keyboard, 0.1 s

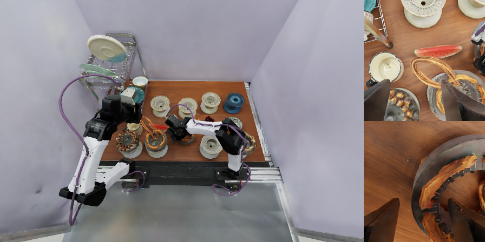R -11 912 403, -19 93 31, 83 -2 56, 57. L -232 640 416, 22 58 78, 96 0 -27, 57. Camera 961, 1 86 50, 100 -1 0

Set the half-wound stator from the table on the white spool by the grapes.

R> f3
